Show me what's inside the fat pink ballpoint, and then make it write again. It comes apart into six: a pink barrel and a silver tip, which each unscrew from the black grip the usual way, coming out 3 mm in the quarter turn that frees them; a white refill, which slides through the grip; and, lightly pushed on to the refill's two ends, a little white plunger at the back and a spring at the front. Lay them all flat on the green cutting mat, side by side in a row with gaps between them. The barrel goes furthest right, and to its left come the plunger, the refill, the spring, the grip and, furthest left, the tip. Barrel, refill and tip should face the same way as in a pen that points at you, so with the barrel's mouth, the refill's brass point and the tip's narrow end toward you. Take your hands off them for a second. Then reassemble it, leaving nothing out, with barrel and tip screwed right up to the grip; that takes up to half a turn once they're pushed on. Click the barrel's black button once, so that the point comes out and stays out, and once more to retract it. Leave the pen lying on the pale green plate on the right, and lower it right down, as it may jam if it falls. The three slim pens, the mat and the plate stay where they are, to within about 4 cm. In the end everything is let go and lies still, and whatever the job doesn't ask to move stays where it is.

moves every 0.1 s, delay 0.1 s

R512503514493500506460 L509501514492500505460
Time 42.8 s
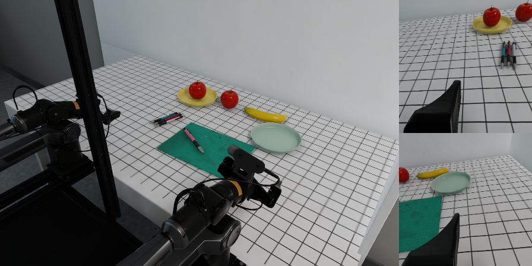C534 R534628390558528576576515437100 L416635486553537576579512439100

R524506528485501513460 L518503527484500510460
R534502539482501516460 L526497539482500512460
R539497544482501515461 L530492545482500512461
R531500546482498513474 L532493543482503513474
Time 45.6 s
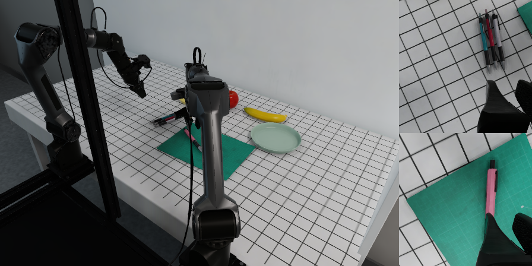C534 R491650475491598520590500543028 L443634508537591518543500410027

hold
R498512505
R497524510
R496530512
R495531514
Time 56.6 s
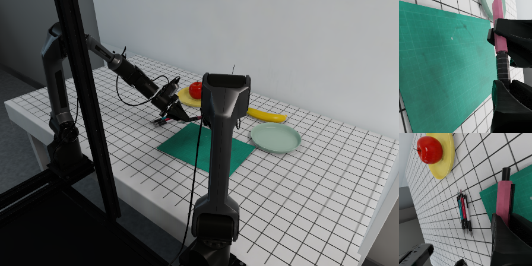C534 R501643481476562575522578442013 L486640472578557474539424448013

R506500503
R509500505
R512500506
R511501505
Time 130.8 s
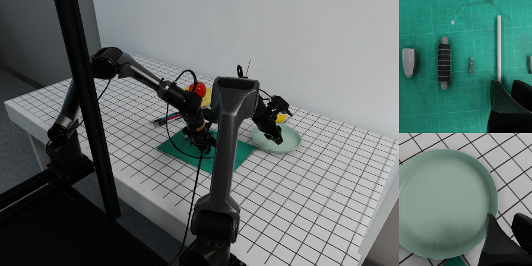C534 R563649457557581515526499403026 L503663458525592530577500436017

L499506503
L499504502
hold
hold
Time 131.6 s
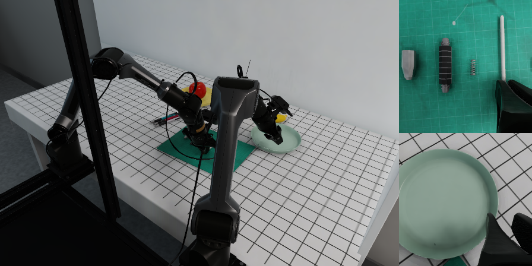C534 R563649457557581515526499403026 L503664459525592531577501436005

hold
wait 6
L497488501500501500497
L495474503
R499500500 L485468510501506500497
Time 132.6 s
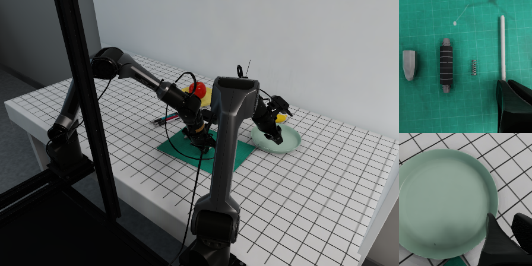C534 R563649457557581515526499403026 L503663459525592531576501435003

R498500500500499500500 L478464518501510499497
R488501502500497500500 L463472530502516499497
R478501503500495501500 L455479538502521498497
R461502505500490501500 L449484543502526496497
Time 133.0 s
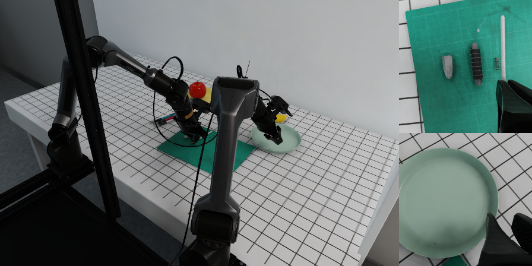C534 R562649457557581515527499404026 L492655467527592528568503427003

R449501507501487501500 L447486545502529495497
R437500510501485501500 L449486544502529494497
R456498508502489500500 L468487530502521494497
R453498509502488500500 L472488527503519495497
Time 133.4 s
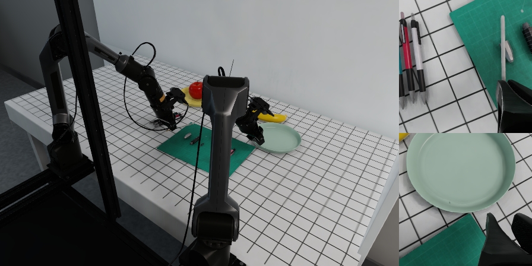C534 R545651458553582520539497408026 L472654481534592518544501410003

R471498506502492500500 L482489520502514495497
R460499506501489500500 L473489527503517495497
R469498506501492500500 L479489523502514495497
R457499507501489501500 L469489529503519496497
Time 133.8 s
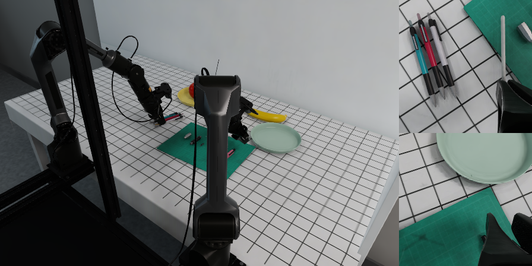C534 R533651461551582526549497413026 L462652489540591511528500404003

R469498505502492500500 L477490521502515497497
R457499507502489501500 L487492511501511497497
R444500508501486501500 L499493501500505498497
R433501510501483501500 L502493499
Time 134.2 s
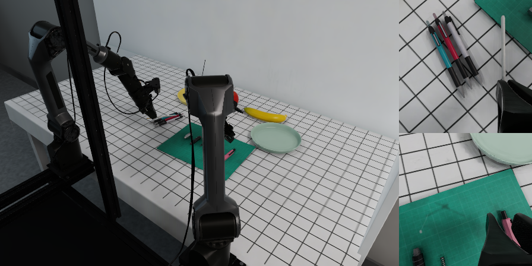C534 R520652463547583531558498419026 L455651496544590507514501401004

R426503511501482501500 L503494499
R431509512501483502500 L503493499
R436515511500485502500 L503493499
R459512507500490501500 L503494500
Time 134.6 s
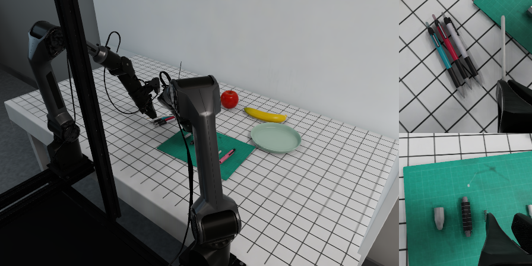C534 R499652466540583539572499430026 L455651496544590507513501401004

R480507504500495501500 L503495501
R495502503 L503496501
R499500503 L502497501
R499500502
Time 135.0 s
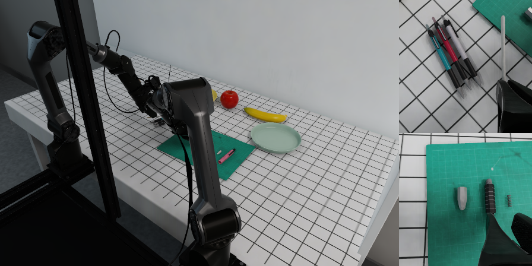C534 R489656467536583542577498436026 L456650496545589507513501401004

hold
hold
hold
hold
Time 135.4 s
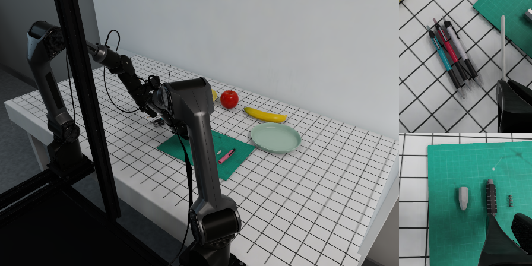C534 R489656467536583542577499436026 L456650496545589507513501401004

hold
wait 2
R505507506
R509513511
R511516514
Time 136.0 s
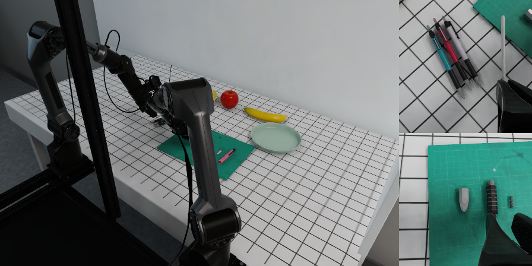C534 R489657468535584542577499436026 L456650496545589507513501401004

R510516513
R506511510
R503507507
R501505505
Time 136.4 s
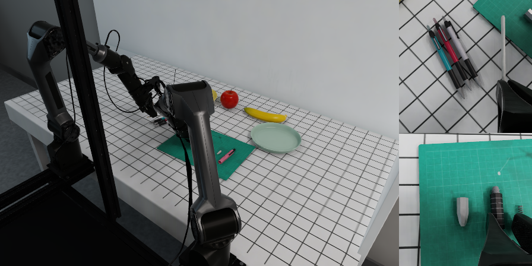C534 R492662471535584541577499436026 L456650496545589507513501401004

R501504503
R501502503
R501500502
hold
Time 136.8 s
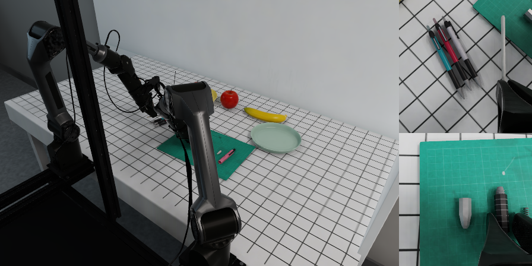C534 R492664472535584541577499437026 L456650496545589507513501401004

hold
hold
hold
R501500501501500499474
R501500500501499499474
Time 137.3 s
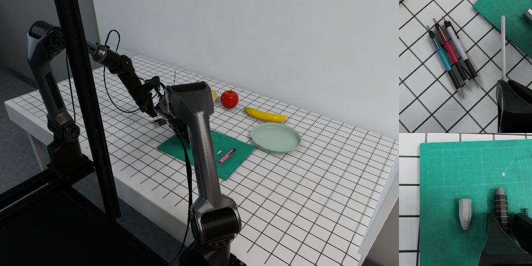C534 R492664472535584542577499437026 L456650496545589507513501401004

R500500500500499500488
R500501499500500500488
R500500499500500500488
hold
